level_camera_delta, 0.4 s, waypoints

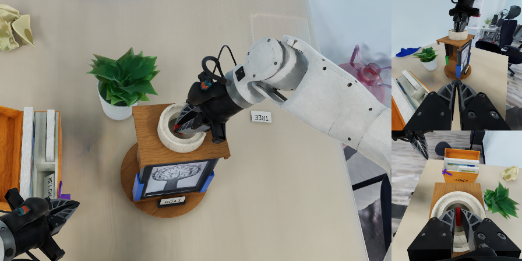R 145 903 490, -55 83 -10, -20 -1 98, 8. L -56 939 319, 66 50 56, 65 0 -76, 0. Camera 1170, 17 87 47, 98 -19 0

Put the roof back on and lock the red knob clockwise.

R500510500500500500492 L500500500
